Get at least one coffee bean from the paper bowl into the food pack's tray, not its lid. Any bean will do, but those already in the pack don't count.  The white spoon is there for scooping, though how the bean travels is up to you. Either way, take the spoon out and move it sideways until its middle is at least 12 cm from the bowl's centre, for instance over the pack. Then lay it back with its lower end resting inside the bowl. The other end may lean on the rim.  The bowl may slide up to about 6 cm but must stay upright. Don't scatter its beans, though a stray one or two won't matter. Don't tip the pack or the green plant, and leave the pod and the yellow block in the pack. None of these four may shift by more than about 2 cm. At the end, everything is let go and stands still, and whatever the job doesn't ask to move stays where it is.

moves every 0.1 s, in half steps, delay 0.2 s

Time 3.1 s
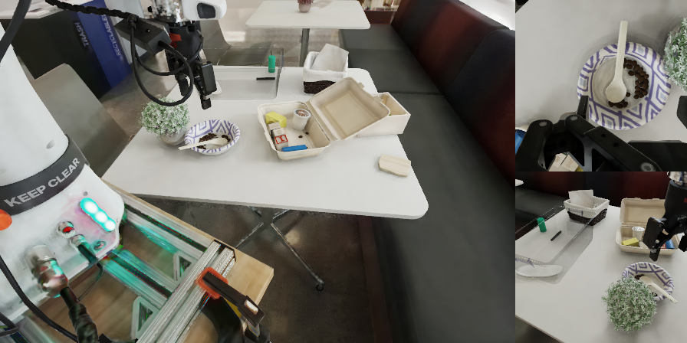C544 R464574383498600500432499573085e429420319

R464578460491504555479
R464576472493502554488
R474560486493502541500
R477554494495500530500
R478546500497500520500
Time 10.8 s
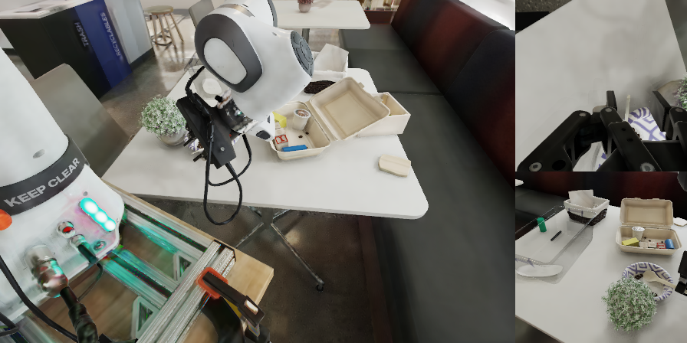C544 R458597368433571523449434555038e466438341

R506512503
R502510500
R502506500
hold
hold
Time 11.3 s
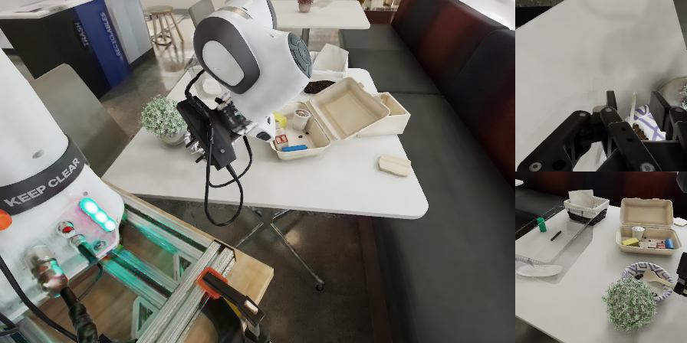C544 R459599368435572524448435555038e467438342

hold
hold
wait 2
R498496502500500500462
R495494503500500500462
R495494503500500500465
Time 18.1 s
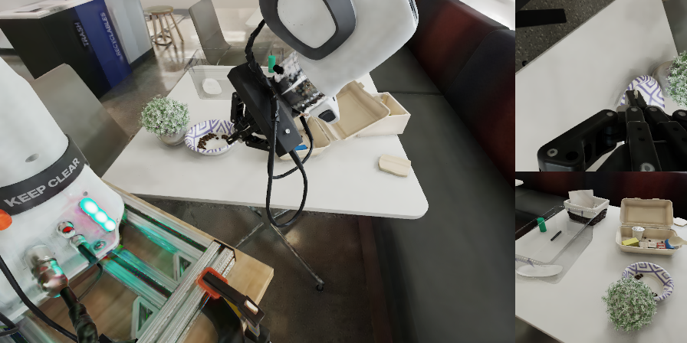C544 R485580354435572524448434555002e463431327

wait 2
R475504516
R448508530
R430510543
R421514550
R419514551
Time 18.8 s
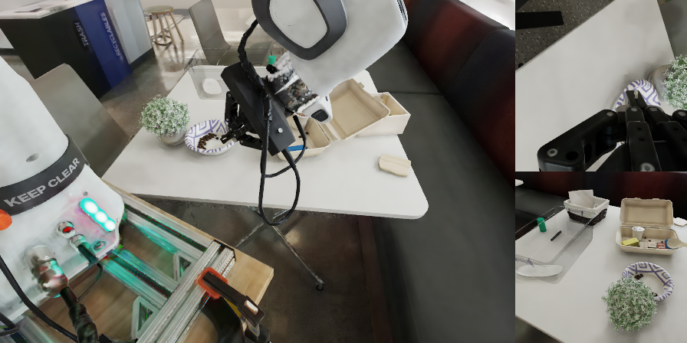C544 R480580356434571524448434554002e462430328

R421512550499504496498
R428528545499506496498
R437542540499506496498
R446550534499506496498
R468560521
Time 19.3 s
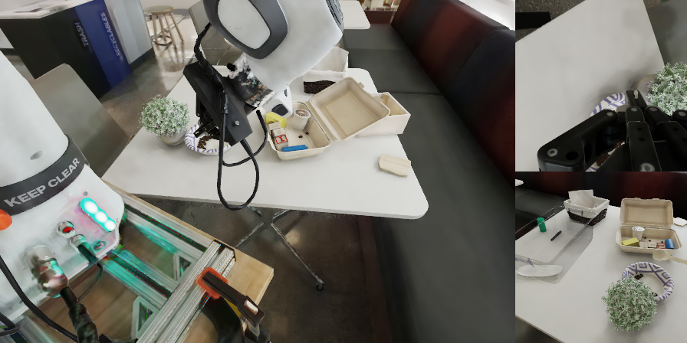C544 R465582365433571523448433553002e457429330

R486564512
R501564504
R508560503
R511554506
R513550510
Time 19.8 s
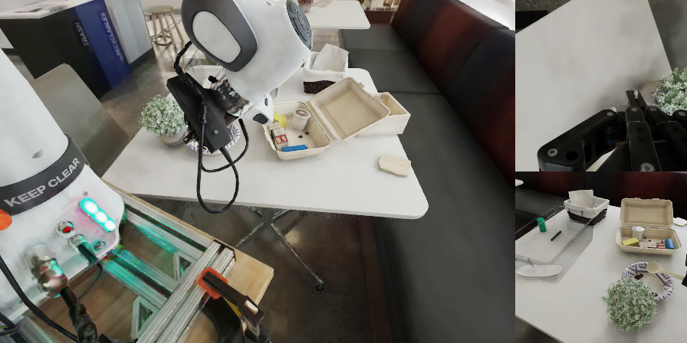C544 R458589367435572524448434555002e459431335

R512546512
R512544512
R513542510
R513540510
R513534510
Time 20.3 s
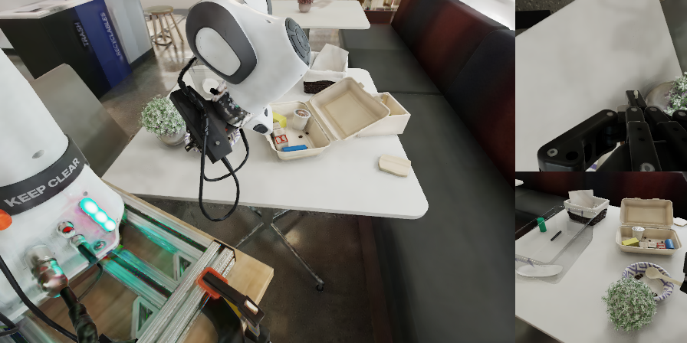C544 R458594367434572523448435555002e463435338

R511528510
R511524510
R511522510
R513520508
R513520508
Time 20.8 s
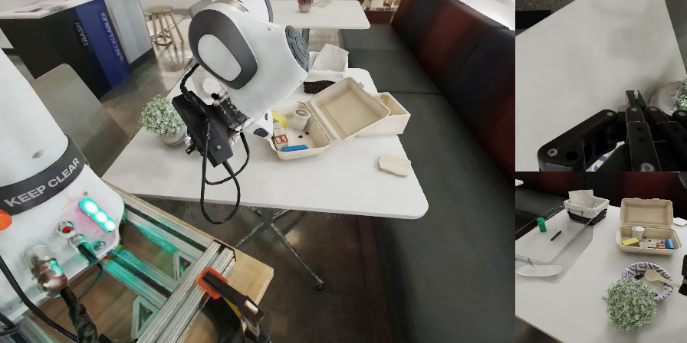C544 R458596367434572523448435555002e465437340

R509518506
R505514505
R504508503
hold
hold
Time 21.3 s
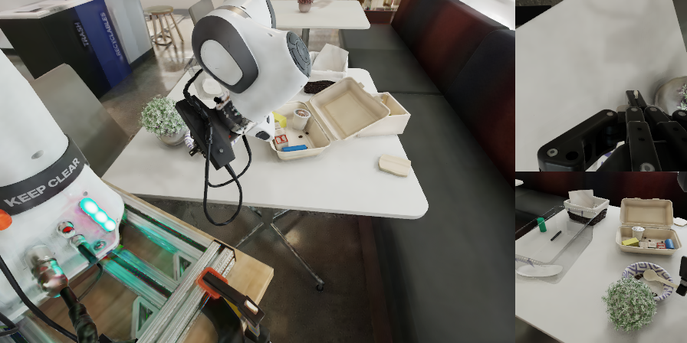C544 R459598368435572524448435555002e467438341

hold
R498496500
R498496500
R498496500
R498496498
R498496498
R498496498
R498496498
R498496498500500500527
R498496498500500500527
R498496498500500500524
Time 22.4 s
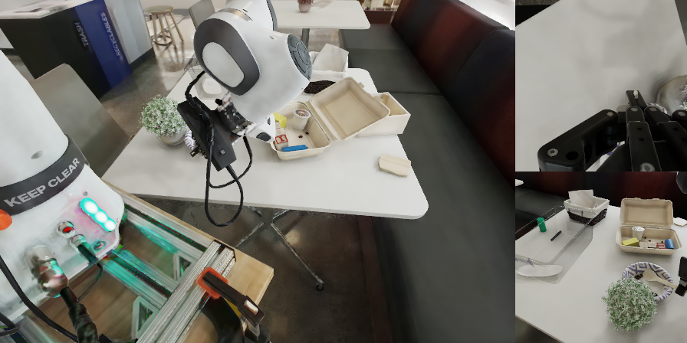C544 R459599369435572525448434555001e467439341

R498496498500500500515
R498498498500500500506
hold
hold
hold
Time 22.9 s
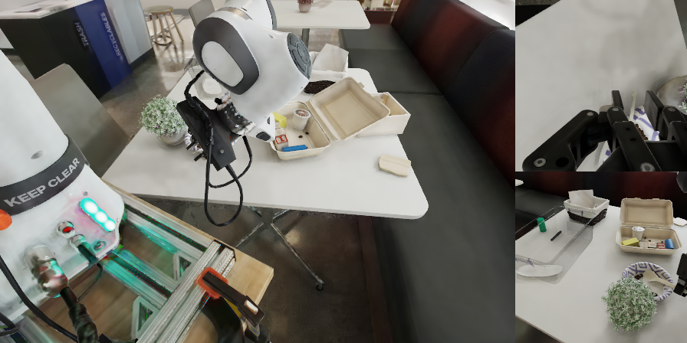C544 R459599368435572525448434555028e467438341

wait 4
R513482496
R526462490
R536448492494500489500
R539436494489504480500
R529444523482506465500
R518460550475506453500
R504474574472504447500
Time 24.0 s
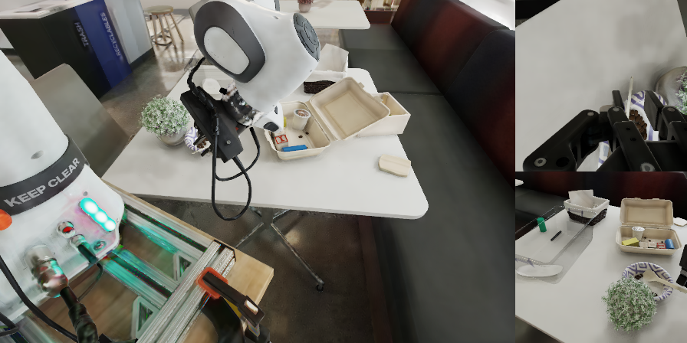C544 R465594368440576524445439556028e462434338

R495486588473506445500
R495492592473508443500
R499498591475510443500
R501500581476508449500
R502502573479508456500
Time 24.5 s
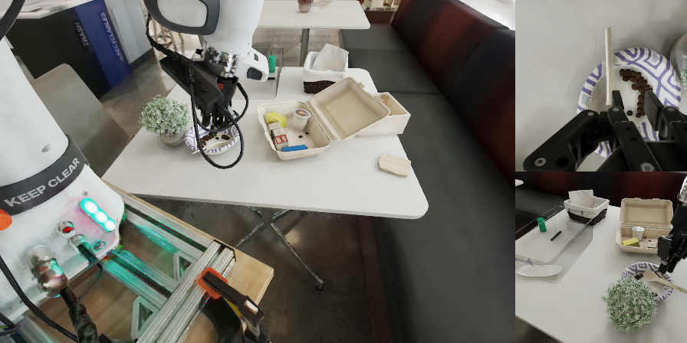C544 R469590380468594514432467565028e447427337

R505506556484508465500
R509510542486508471500
R510514524491506482500
R510514512493504491500
R511514508495502495500
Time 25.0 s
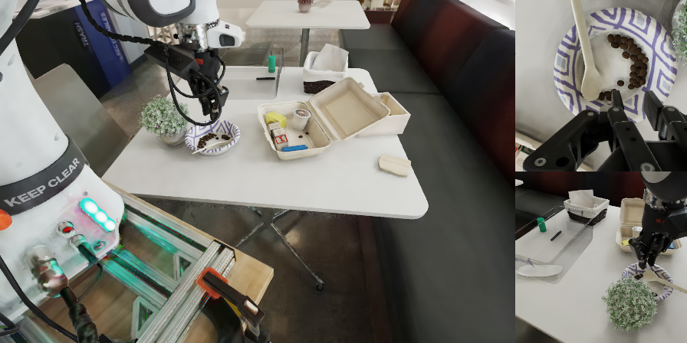C544 R468588394496600502429496570028e438427342

R513514506
R511514506
R507514507
R505514507
R503510507
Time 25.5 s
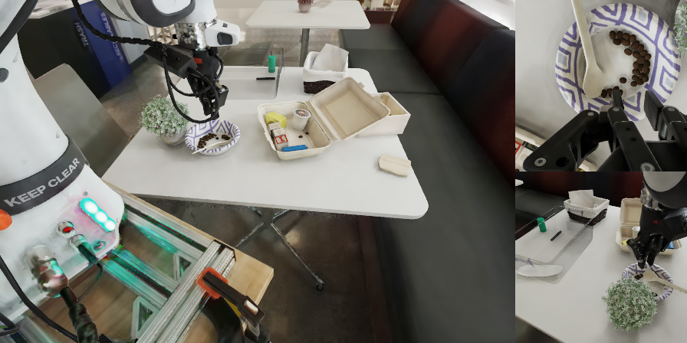C544 R469589394499600501430498571028e437428344

R503506505
hold
hold
hold
R498496498
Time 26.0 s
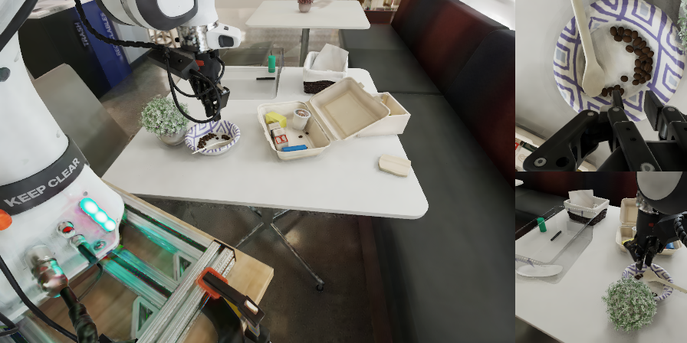C544 R470591395500600500430500571028e437429347

R496496497
R496496497
R496496497
R496496497
R496496497
R496496497
R496526497502508500487
R496552497502514500487
R496570499502520500490
R500564498500514500500
R504566501498508500500
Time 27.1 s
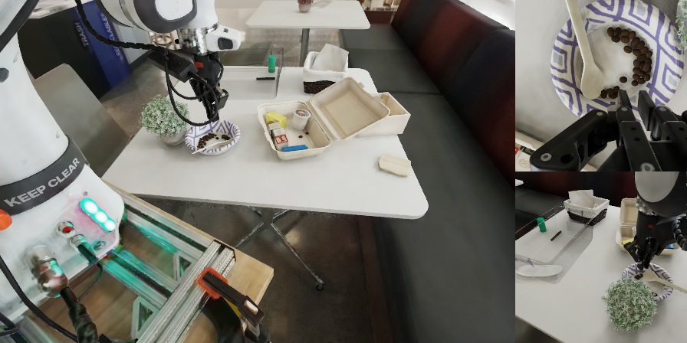C544 R469592395500600501433499574015e438430348

R507560507
R506556511
R506552511
R507548509
R505542509
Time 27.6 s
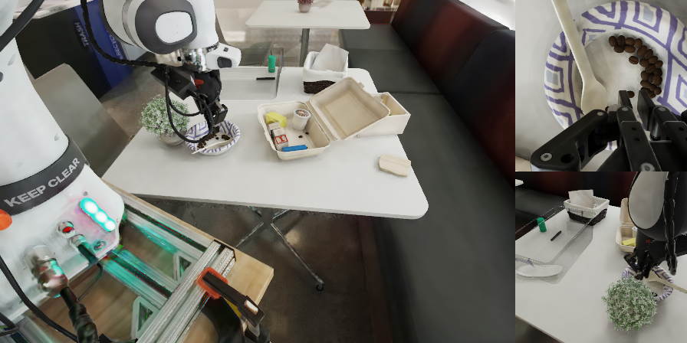C544 R469601394500600499436501577015e441436356

R505538507
R505536507
R505536507
R505532507
R503526507
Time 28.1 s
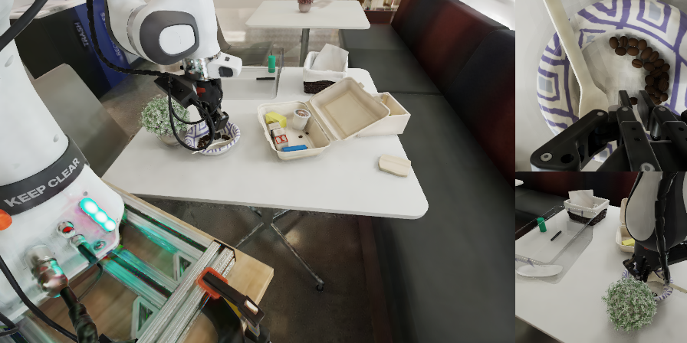C544 R469606394500600499436501577015e444439359

R503522507
R503518507
R503516507
R503516505
R503516505
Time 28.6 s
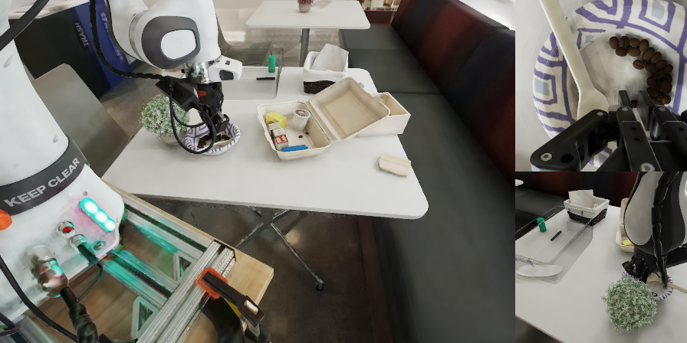C544 R469607394500600499436501577015e445441361

R504514503
R502508502
R502508502
R502508502
R502508502
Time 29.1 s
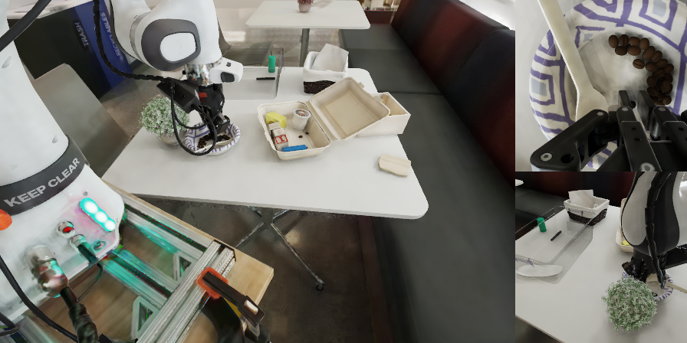C544 R469608395500600500436500577015e446442362

R502508502
R502508502
R502508502
R502508502
R502508502
R502508502
R502504502500500500485
R502498502500500500485
R502498500500500500488
R502498500500500500492
R500498500500500500492
R500498500500500500492
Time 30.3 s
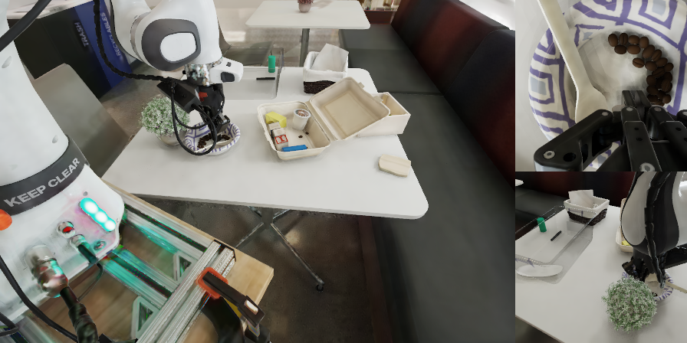C544 R469608395500600500436500577008e446441361

R500464500
R500428500
R517396497
R526372492
R562390482
R596418471
R624452464
R644476465
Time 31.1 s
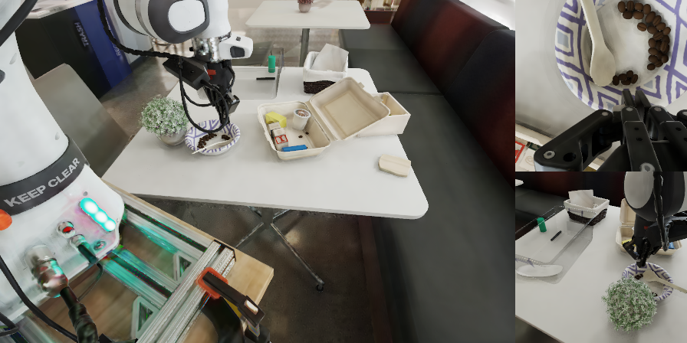C544 R478595397501600501436500577008e442434353

R655490471
R660496478495498503492
R661504482495496503492
R660508486495496503492
R632530489493496503492
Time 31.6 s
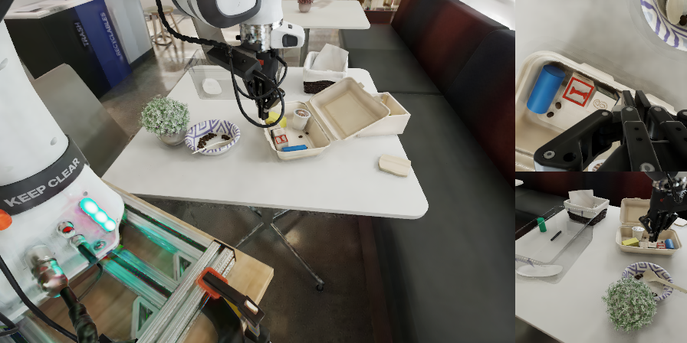C544 R506589391501600503437499578008e451434348

R605550493493496503492
R561568498493496503492
R528578505495498503492
R507570509
R502558512
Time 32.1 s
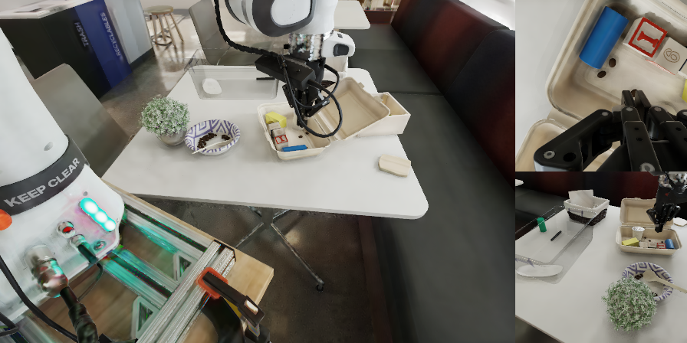C544 R528595388501600501437500577008e462442351

R502538511
R505522509
R505508507
R505500507
R503496507
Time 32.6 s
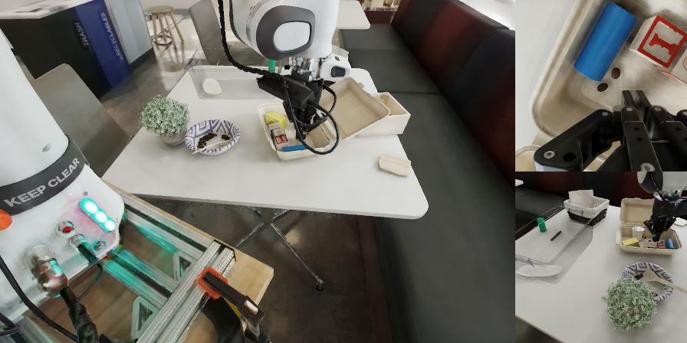C544 R528605389500600499436500577008e467449356

R503496507
R501496506
R501496504
R501496504
R500496502
hold
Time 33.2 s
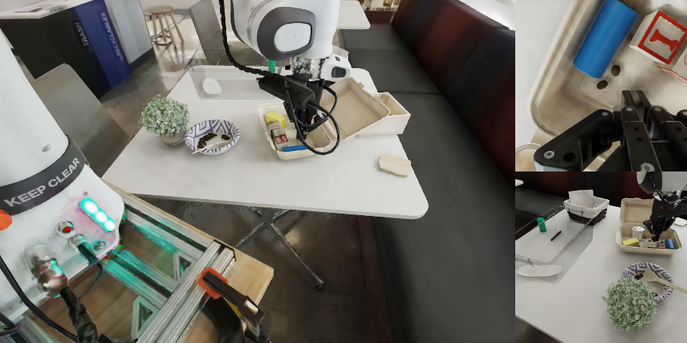C544 R529605389500600500436500577008e468449356

hold
hold
R500498500500500500518
R500498500500500500518
R500498500500500500517
R500498500500500500509
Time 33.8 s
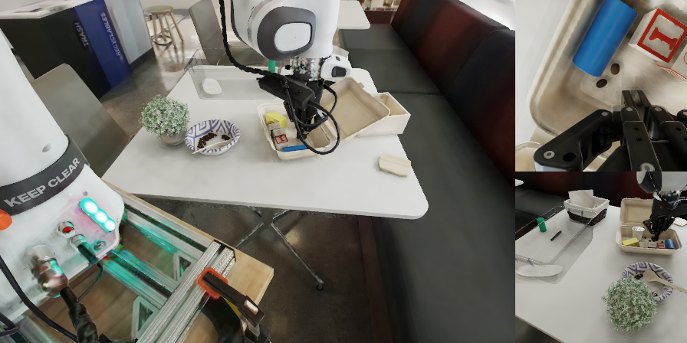C544 R529605389500600500436500577013e468449356

hold
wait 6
R498466500
R498434498
R496406497
R490388488
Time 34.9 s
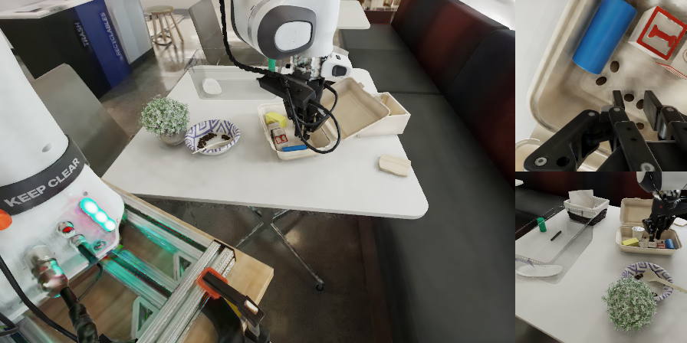C544 R529605390500600500436500577026e468449356

R484382485
R479382482495502503500
R477418482493502503500
R475452482493502503500
R477482480493502503500
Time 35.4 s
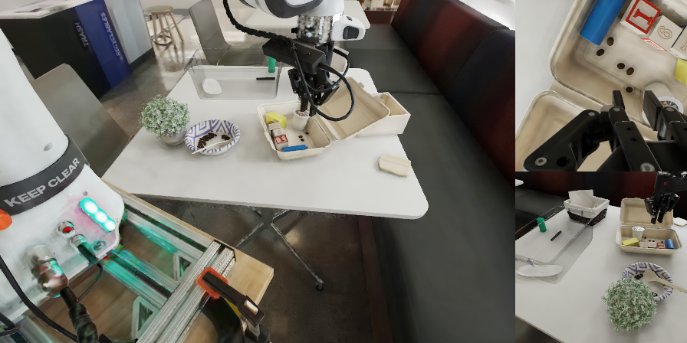C544 R532587392501600503435499576026e461439349

R481500481493502503500
R485504483491502503500
R488504486494502501500
R489502490494502501500
R493500495
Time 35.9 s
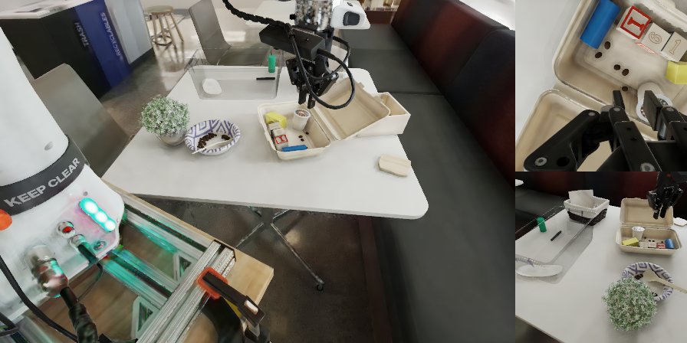C544 R530581391500600503435498576026e458435345

R496498497
hold
hold
hold
hold
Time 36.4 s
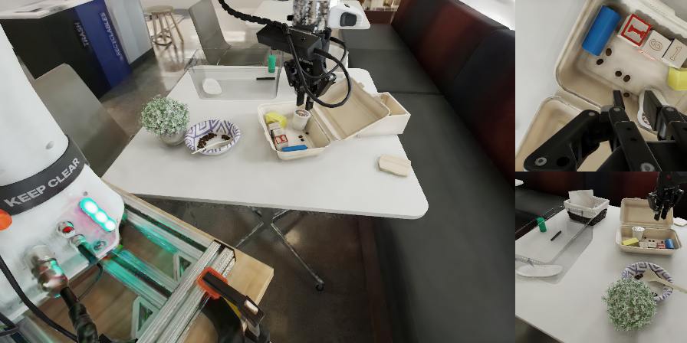C544 R528581389500600500436500577026e457435346

hold
hold
hold
hold
hold
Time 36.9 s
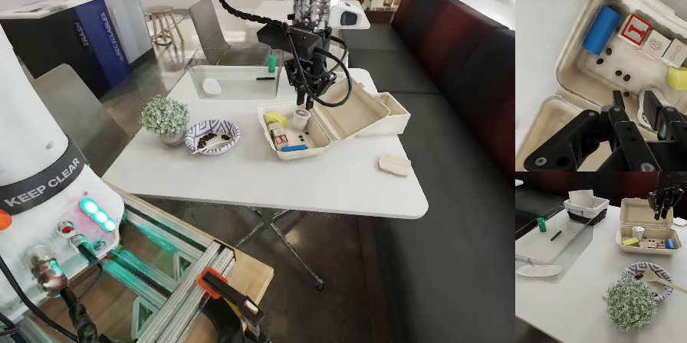C544 R529581389500600500436500577026e457435345

hold
hold
hold
hold
hold
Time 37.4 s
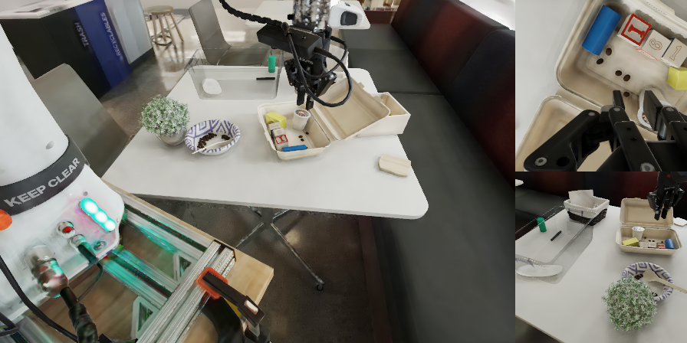C544 R529581389500600500436500577026e457435345

done
